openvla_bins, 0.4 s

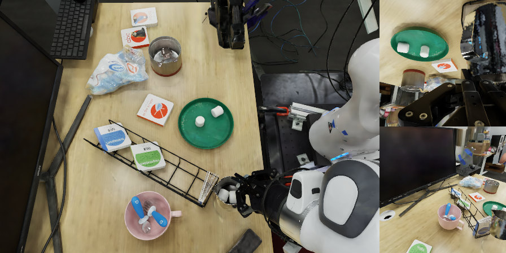R 118 130 656, -48 -19 85, -70 67 -24, 7. Camera 851, 0 -37 -93

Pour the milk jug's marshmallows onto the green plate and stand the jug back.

124 86 141 92 172 132 0
